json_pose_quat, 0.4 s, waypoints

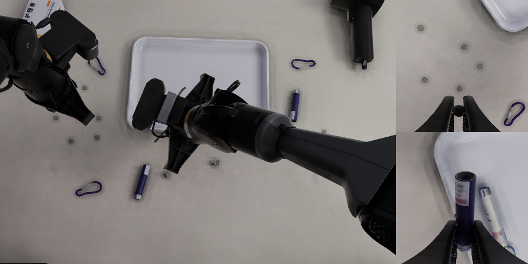R 281 37 61, 27 30 -92, 92 -36 15, 12. L 295 210 143, 11 -10 -99, -65 -76 1, 7. Camera -6 11 856, 33 -1 -94, 1 -100 1
{"right": {"position": [0.281, 0.037, 0.061], "rotation": [0.045, -0.799, -0.565, -0.201], "gripper": 0.012}, "left": {"position": [0.295, 0.210, 0.143], "rotation": [0.028, 0.936, -0.345, 0.068], "gripper": 0.007}}

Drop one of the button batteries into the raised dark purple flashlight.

{"right": {"position": [0.310, 0.097, 0.101], "rotation": [0.196, -0.756, -0.439, -0.445], "gripper": 0.007}, "left": {"position": [0.307, 0.192, 0.141], "rotation": [0.028, 0.939, -0.337, 0.063], "gripper": 0.002}}
